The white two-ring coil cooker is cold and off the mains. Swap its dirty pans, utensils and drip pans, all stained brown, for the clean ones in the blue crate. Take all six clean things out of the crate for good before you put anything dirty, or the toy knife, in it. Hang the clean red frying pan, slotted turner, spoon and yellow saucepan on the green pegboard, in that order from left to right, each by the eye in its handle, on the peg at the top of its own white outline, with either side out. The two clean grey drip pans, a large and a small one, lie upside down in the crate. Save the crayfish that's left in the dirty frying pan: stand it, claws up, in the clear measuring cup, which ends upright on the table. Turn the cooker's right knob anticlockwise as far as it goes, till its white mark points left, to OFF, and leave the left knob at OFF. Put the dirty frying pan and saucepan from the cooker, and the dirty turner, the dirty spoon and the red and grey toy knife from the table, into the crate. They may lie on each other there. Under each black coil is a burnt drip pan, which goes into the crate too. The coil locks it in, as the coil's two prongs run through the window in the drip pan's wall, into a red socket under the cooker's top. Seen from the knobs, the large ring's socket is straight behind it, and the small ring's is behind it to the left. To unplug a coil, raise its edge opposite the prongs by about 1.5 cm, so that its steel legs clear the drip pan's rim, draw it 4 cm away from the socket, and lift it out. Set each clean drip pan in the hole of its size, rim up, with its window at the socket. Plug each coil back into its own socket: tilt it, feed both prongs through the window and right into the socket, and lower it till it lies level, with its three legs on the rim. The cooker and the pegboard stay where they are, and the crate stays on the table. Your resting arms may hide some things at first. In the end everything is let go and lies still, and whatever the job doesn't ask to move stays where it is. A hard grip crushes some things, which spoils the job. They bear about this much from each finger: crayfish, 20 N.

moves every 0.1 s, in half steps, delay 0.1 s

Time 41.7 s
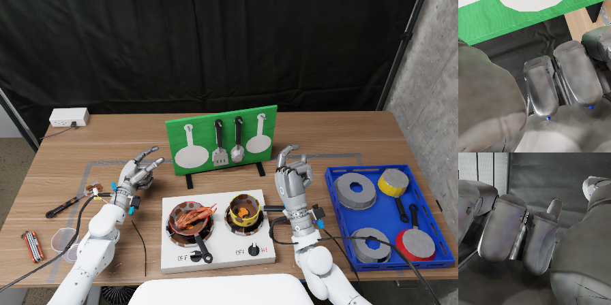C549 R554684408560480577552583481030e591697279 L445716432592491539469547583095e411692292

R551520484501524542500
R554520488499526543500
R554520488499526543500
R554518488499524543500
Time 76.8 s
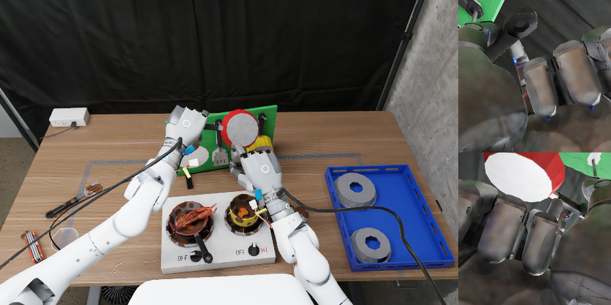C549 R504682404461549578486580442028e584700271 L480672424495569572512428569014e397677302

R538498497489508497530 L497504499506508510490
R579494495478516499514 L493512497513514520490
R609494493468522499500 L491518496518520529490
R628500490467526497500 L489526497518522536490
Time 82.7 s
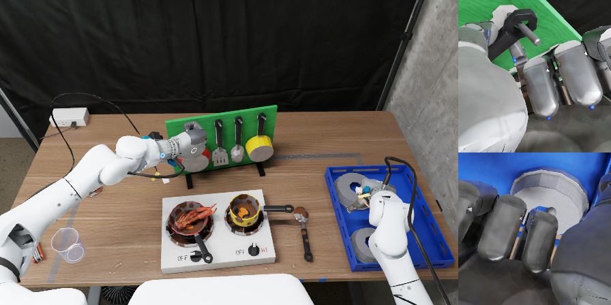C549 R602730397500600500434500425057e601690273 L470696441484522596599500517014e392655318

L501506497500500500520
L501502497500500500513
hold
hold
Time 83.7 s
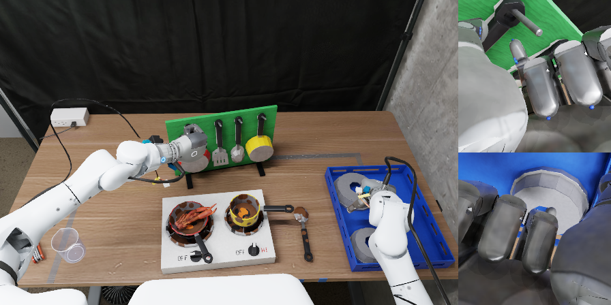C549 R602730397500600500434500425057e601690273 L470697437483522596599500517029e390655316

L514492439
L513494438
L511496453
L508496467
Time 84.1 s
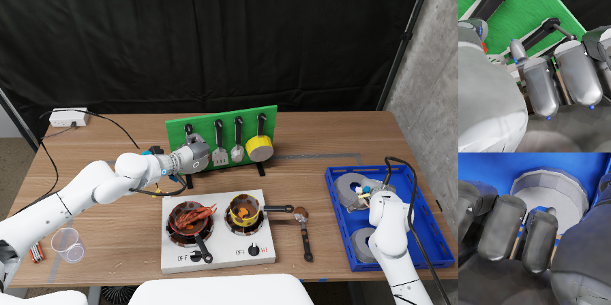C549 R602730397500600500434500425057e601690273 L473695426484522596599500517029e386654311

L502496485
L501498494
hold
hold
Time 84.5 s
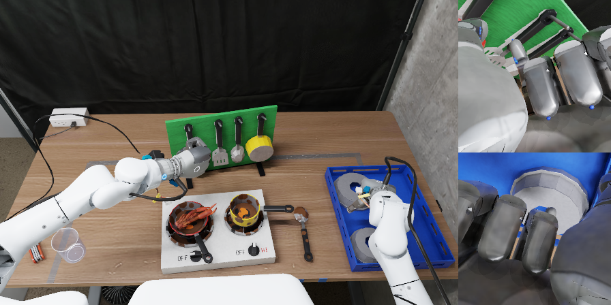C549 R602730397500600500434500425057e601691274 L473695424484522596599500517029e385654309

R500504512
R502508522500504500500
R503516546500508500500
R502524563500510500500
R500528571500510500500
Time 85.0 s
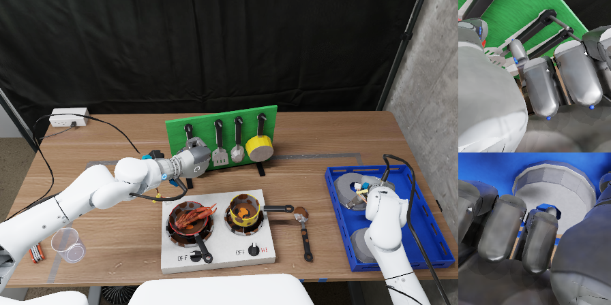C549 R603733404500600500430501428057e599692280 L473695424484522596599500517029e385654309

R500528571500510500500
R498534553500506500500
R497538537501504502500
R498538515
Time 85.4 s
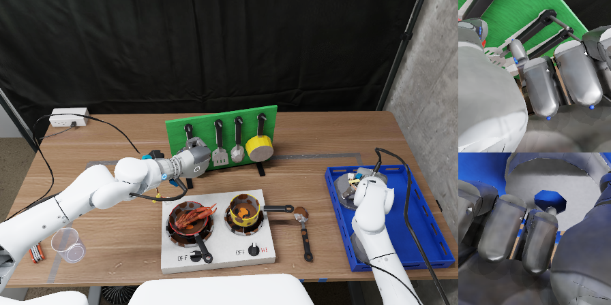C549 R604740415501600501426501432057e595693290 L473695424484522596599500517029e385654309

R496536505
R496524500
R494516499
R497508499498500501460
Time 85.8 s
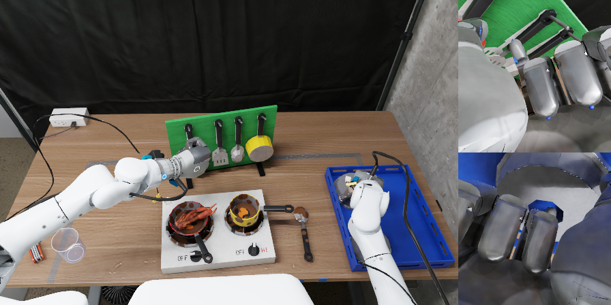C549 R604744415500600501426501433057e593694291 L473695424484522596599500517029e385654309

R497504499497500499460
R497502499497500499463
R497504499498498501463
R497504499500498500463
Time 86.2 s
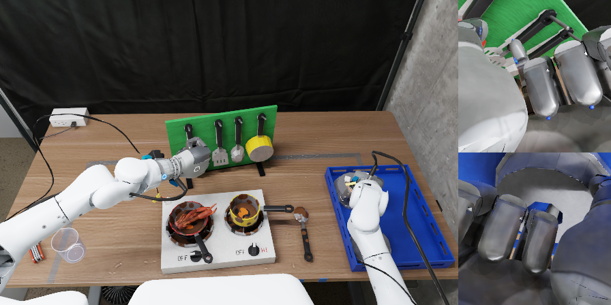C549 R604745416500600501426500433039e593694292 L473695424484522596599500517029e385654309

hold
hold
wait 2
R501492494 L503502498493496497506
R505480492 L507506493490492495506
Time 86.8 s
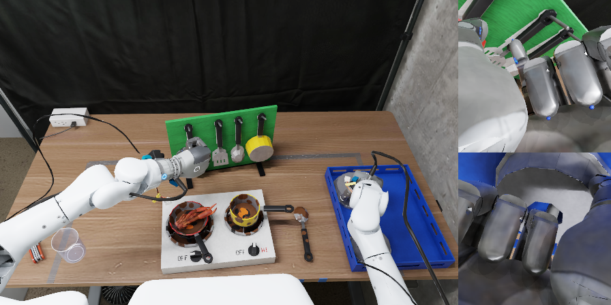C549 R604745415500600500426500432039e593694291 L473696423483525595598500518032e386654310

R510454489 L519504488479486489500
R514430491 L524508482470482486500
R499418498503498505490 L528502485468480482500
R484418501500496512490 L524504485467476481500
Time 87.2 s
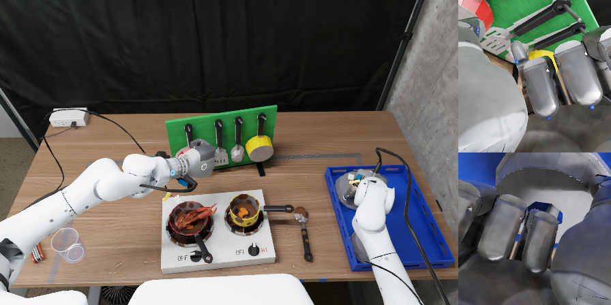C549 R603736411498600498427497432039e596692291 L478699418475546585595495531034e389655314

R458424505499490524490 L526502481467476481500
R430428509499486536490 L527500479467476478500
R430432509497486540490e518480524 L526496477469474477500
R425434509499486543490e520476528 L523498476471472476500
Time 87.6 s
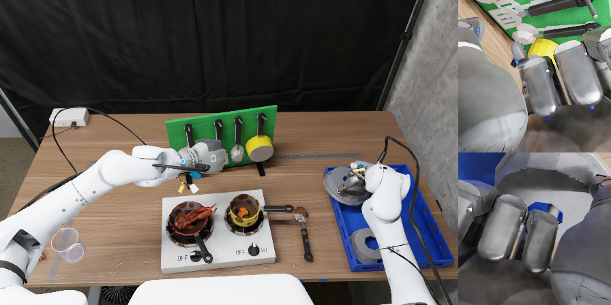C549 R588725410473596491437475426039e598690294 L483700413470570565586491549034e394658318

R433436509499488540490 L524498471473474472500
R429440507496488543490 L522498467472474470500
R423440508497490544490e504486526 L517494463475474468500
R424440510500490545490e508486521 L516490462478474464500
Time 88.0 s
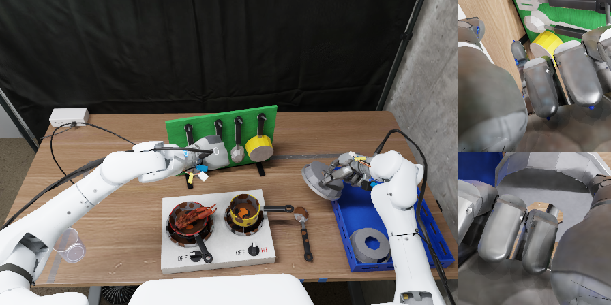C549 R570715410444581483457454422039e598688298 L488698406477587544573485567034e395662316

R432446508499492543490 L508492457479476463500
R426448506498492546490 L504492457481476462500
R422446507499492548490e489502516 L495490458484478460500
R419446506499494548490e494498513 L490488457486478459500
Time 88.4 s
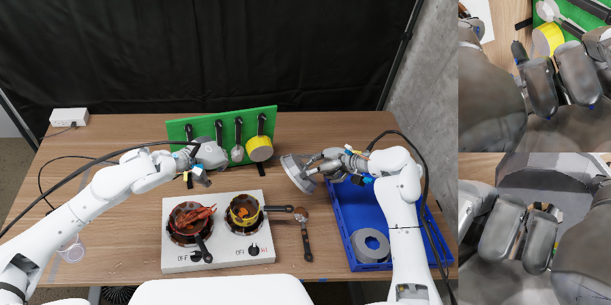C549 R553704409421556476482441421039e596689302 L490695397498596529555477580034e391666306

R427456504496496543490 L476490458488480458500
R418456502495494545490 L471490457491484456500
R415450504498494549490 L454494460494484457500
R418448504496496550490e467516504 L446496459496486455500
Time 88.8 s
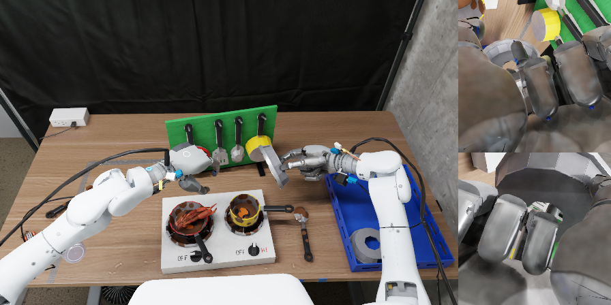C549 R536696408408527470506435424039e590691303 L486691389527593525536466587034e383665288

R418450504496498550490e468516499 L432502460497490457500e473470389
R420462501494500544490 L424506462497492457500e491490395
R413460498492498548490 L407506469497490454500
R412454499493498549490 L400506468499492453500
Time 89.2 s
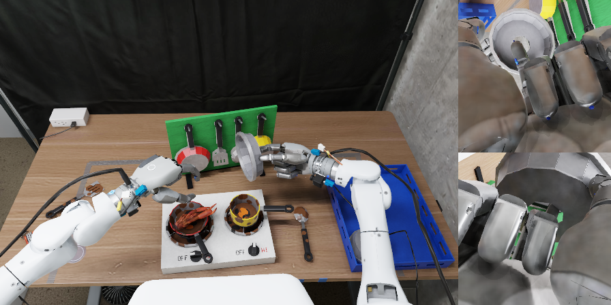C549 R519687408406492468530438427039e579696303 L474687381556578527519457588034e379661269

R413454500493500549490 L405508477499494458500
R412454499491502550490e422522485 L414506488499494461500e518534465
R416456498489502547490e423516482 L459500509498496475500e517534497
R419464494491500541490 L496496528498496485500
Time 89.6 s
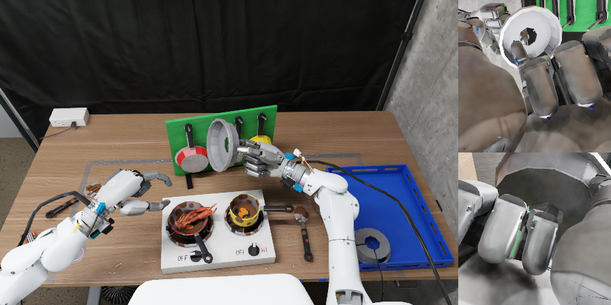C549 R501678408414458471549447431039e564700301 L459687378574561528504454589034e382665261

R441468497494500532490 L521488529500500493500
R460476499496502524490 L524494527
R483488503497502511490 L515496517
R494494501 L506498506
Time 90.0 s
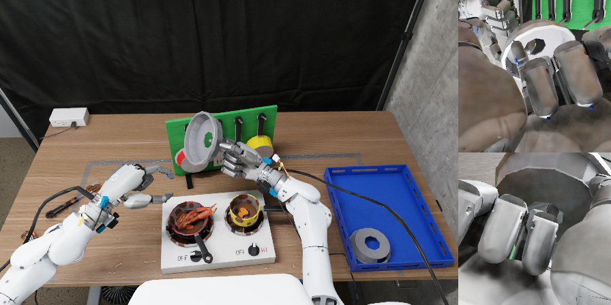C549 R492674407422443472558454433039e554701299 L463685383576559528503454589034e383668264

R504494502
R504494502
R505494504
R505494504
R504494502
R502496503
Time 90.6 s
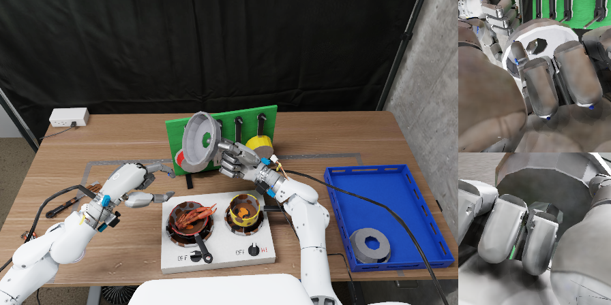C549 R492673407422443473558454433039e553701299 L463685383576558528503454589034e383669265

hold
hold
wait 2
L507494507
L514488515502498499500
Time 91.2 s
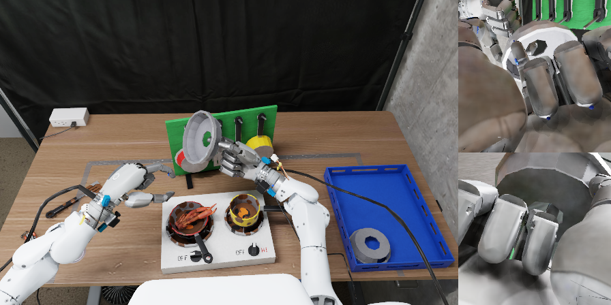C549 R492673408422443473558454433039e553701299 L463685384576559528503454589034e384669266

L531474527
L544466536503500498500
L550462542505500497500
L551466544505500497500
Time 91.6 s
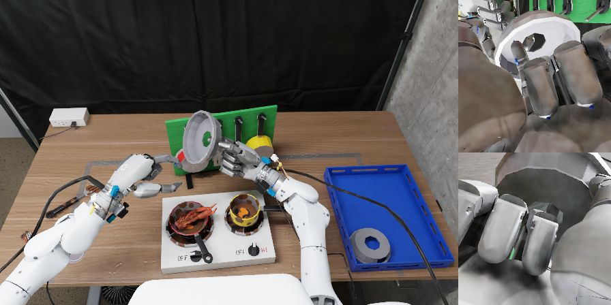C549 R492673408422443473558454432039e553701299 L470681391576557530500453588034e386673271

L549480533
L545494526
L537508517
L529512512
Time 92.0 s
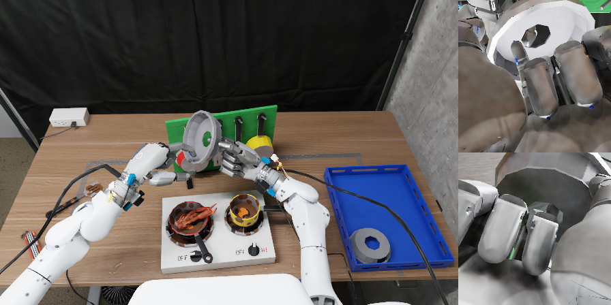C549 R492673408422443473558454432039e553701299 L478679396577556531500451587034e389678277

L517510508
L509506504
L502504503500498500464
L500502500500500500464
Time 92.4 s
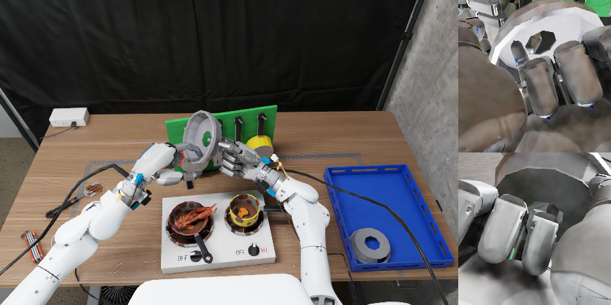C549 R492673407422443472558454433039e553701299 L481680398577556532500451587006e391680279

L501500497500500500495
hold
hold
hold
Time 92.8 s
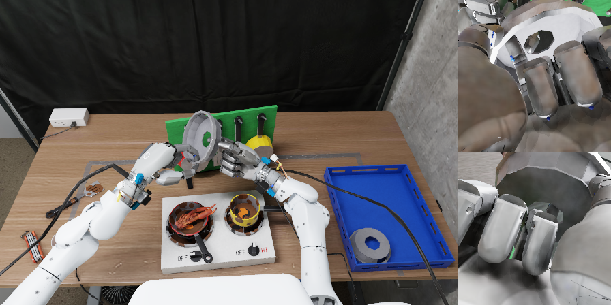C549 R492673407422443472558454433039e553701299 L481680398577556532499451587004e391680279

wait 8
R502500499500500500522
R502500499500500500522
R500500500500502500518
R497502499
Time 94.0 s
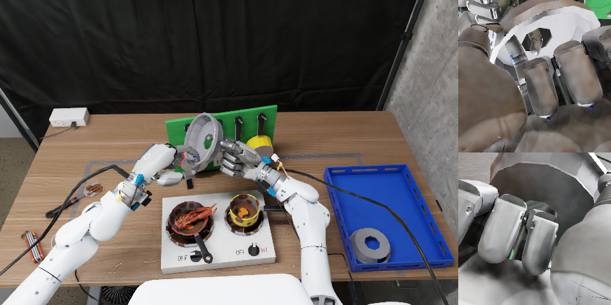C549 R492673408422443473557454432056e553701299 L481681397577556531500451587004e391680278

hold
hold
hold
R508510502
R517516504
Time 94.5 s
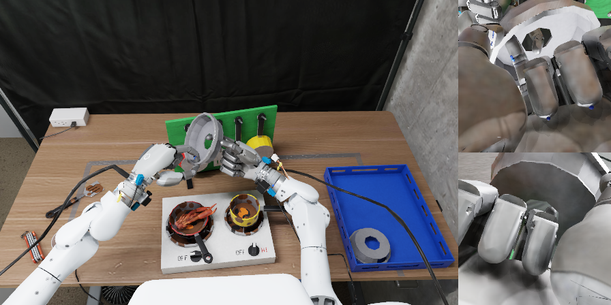C549 R493673408422443473557454432057e554701299 L481681397577556531500451587004e391680278

R538524497
R553526490
R560528472
R561526455
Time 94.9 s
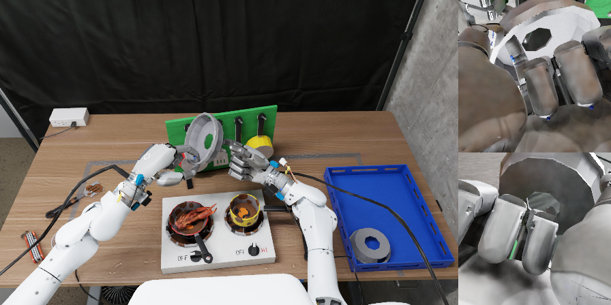C549 R501677405422443473557454432057e557702296 L481681397577556531500451587004e391680278

R558524445
R555522444
R542516457
R530512469e529502470
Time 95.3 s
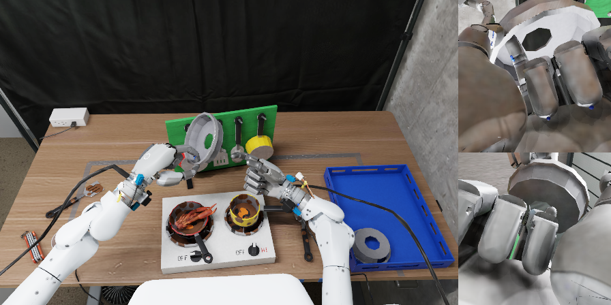C549 R511681395422443473557454432057e562704288 L481681397577556531500451587004e391680278

R515506483e524500485
R503508493
R496502498
hold
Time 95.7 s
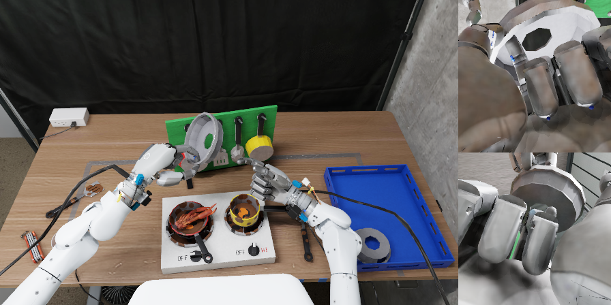C549 R513682393422443473557454432057e565704285 L481681397577556531500451587004e391679278

hold
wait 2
R510506494504502495489 L491510496496498505498
R519512488510506489489 L483518492493496511498
R539522476518512479500 L468536482487490525498
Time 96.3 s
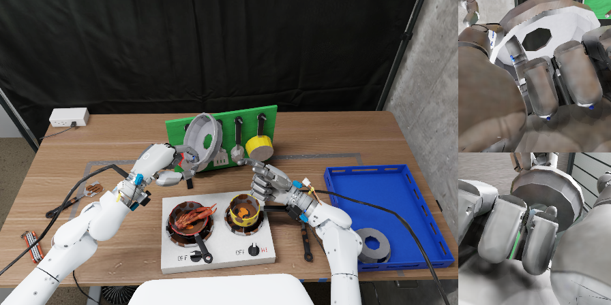C549 R515683392420447473554454429048e567704283 L479682397574559531500453588004e389677276

R554530466524518471500 L457550473482486535498
R565538461524522463500 L447558465480484539498
R569540459523522462500e549492431 L445562461478482540498
R570542461522522460500e551488430 L441566459477480538498
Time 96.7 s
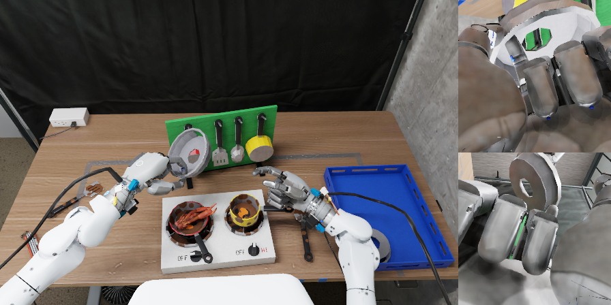C549 R526689386407472478533458415048e573704273 L468693392551581529500467594004e383668269

R567548460520522457500 L441566459478478537498
R566548463518522458500 L437572457478474537498
R566546466516520457500 L438574454479472534498
R567546467515520455500 L437578452479468530498e504504483
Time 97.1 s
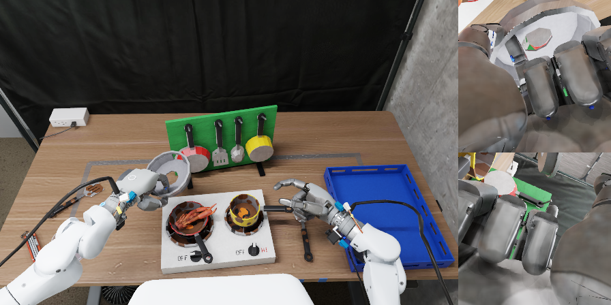C549 R539698379401505491507465407048e579701260 L454707385522595523488479597004e379661264

R565546468515520455500 L436584451478466525498e509520492
R565546468512520455500 L437590448478462518498
R565546471511520453500 L433590450480462517498
R566546473511520453500 L444590452484466512498
